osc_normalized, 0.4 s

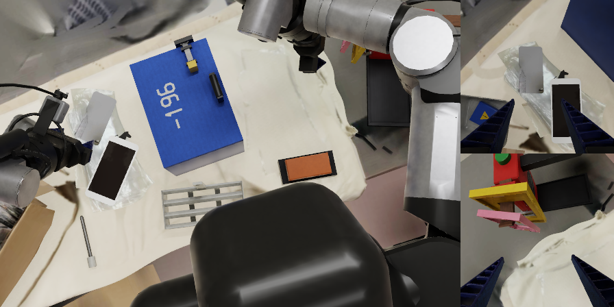R 451 -301 175, -3 -57 -82, -90 37 -23, 101. L 425 267 95, 39 -32 -87, -63 -78 1, 70. Camera 125 9 1110, 16 -5 -99, -30 -95 0

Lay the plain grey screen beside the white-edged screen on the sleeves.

done
